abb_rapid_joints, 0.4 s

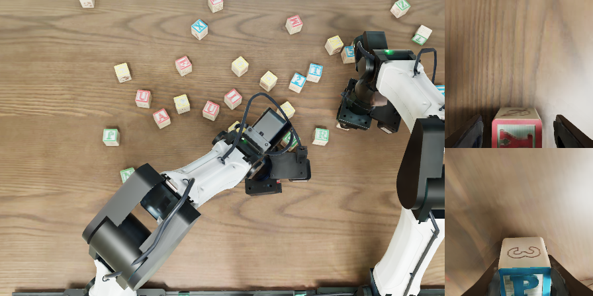R joints 0 122 88 -55 -1 109, 401 -252 23, 0 0 -100, -94 33 0, 30. L joints -44 112 67 -26 19 43, 262 -76 26, 1 -45 -89, -100 -1 0, 50. Camera 35 63 900, 32 -3 -95, -1 -100 3
T_ROB_R: MoveAbsJ [-0.3,122.3,88.4,-55.1,-0.5,109.2], vmax, fine, tool0;
T_ROB_R: g_MoveTo 29.7;
T_ROB_L: MoveAbsJ [-43.7,111.9,67.2,-25.5,19.2,42.6], vmax, fine, tool0;
T_ROB_L: g_MoveTo 50.4;

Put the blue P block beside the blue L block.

T_ROB_R: MoveAbsJ [-0.3,122.5,88.6,-55.3,-0.5,109.2], vmax, fine, tool0;
T_ROB_R: g_MoveTo 14.6;
T_ROB_L: MoveAbsJ [-43.7,106.6,67.1,-27.5,19.3,42.6], vmax, fine, tool0;
T_ROB_L: g_MoveTo 51.0;
